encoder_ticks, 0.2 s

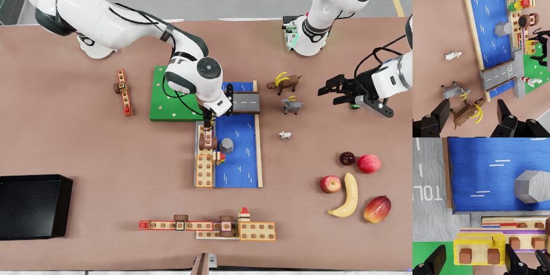R joints 20 46 41 -86 -32 118 -19, 427 25 105, -2 -1 -100, 100 -2 -2, 79. L joints -58 -12 54 -119 -17 102 16, 468 417 332, -19 -44 -88, -21 -85 47, 68. Camera 855 34 1047, -33 -1 -94, 0 100 -2
2281,2573,2511,1074,1684,3390,1828,79,1391,1908,2659,691,1850,3207,2225,68

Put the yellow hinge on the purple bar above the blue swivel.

2277,2571,2510,1069,1680,3411,1828,79,1391,1908,2659,691,1850,3207,2225,67
